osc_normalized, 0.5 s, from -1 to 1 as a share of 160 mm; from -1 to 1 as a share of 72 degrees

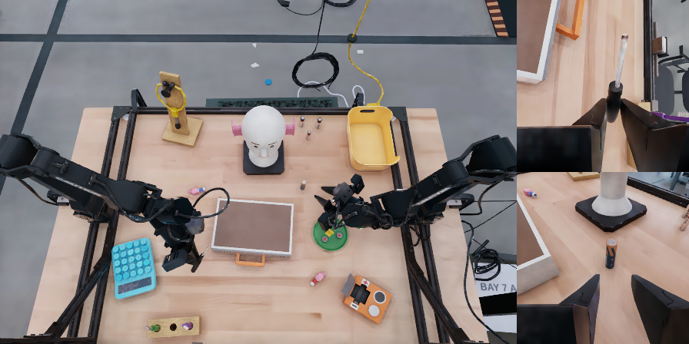R 56 -187 54, 56 65 -51, 76 -65 1, 30. L -147 157 110, -52 -46 -72, -80 -4 60, 13. Camera -308 -17 1031, 40 2 -91, 1 -100 -1

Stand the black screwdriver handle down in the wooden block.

[0.000, 0.000, 0.000, 0.000, 0.000, 0.000, 0.26, -0.145, 0.094, -0.002, -0.297, -0.225, -0.424, 1.00]
